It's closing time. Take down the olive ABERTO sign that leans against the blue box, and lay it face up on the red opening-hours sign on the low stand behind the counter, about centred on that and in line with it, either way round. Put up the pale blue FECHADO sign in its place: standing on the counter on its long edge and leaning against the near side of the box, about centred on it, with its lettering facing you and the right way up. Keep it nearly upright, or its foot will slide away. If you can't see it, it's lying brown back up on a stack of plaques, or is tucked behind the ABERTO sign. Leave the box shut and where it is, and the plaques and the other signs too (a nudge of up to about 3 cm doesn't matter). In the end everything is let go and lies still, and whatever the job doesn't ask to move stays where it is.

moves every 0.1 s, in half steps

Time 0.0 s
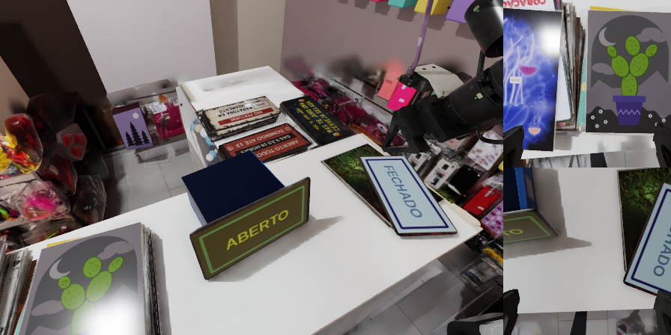C545 R566569334481588543593501537090 L403569268485590542593499536090

R488504501499490497466
R476508499496482494466
R457514501494468490483
R446518500494458486500
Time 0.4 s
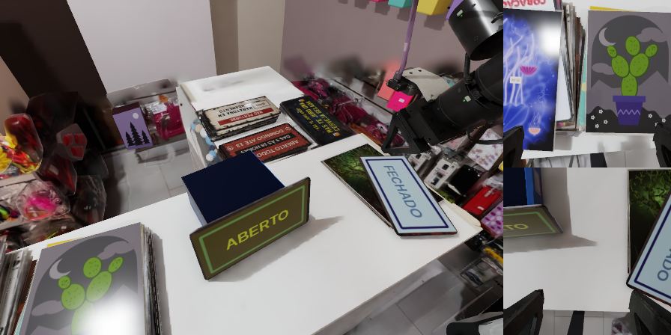C545 R562571334480590539589500546056 L403569268485590542593499536090

R440518500493452483500
R439514497495448482500
R439512497495446482500
R442514496495446482500
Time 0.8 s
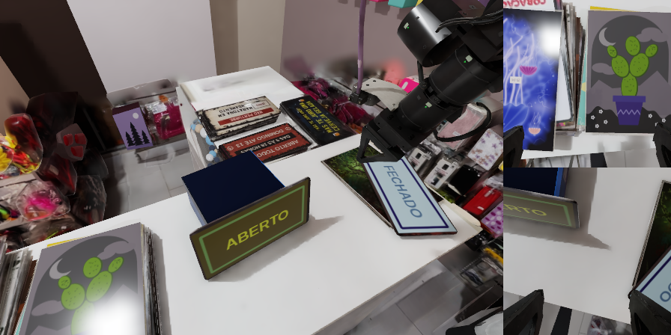C545 R551574334478593530574496567056 L403569268485590542593499536090

R442516496494446481500
R440518495494444481500
R440518495494444481500
R439520493494444481500
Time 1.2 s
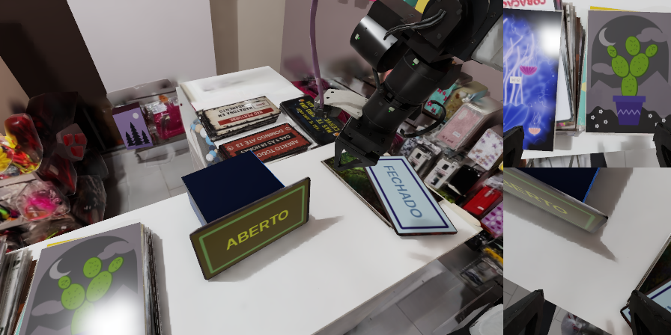C545 R540578334478596520552494585056 L403569268485590542593499536090

R440520491495444482500
R440520491495444482500
R443522490495444482500
R443524490495442482500
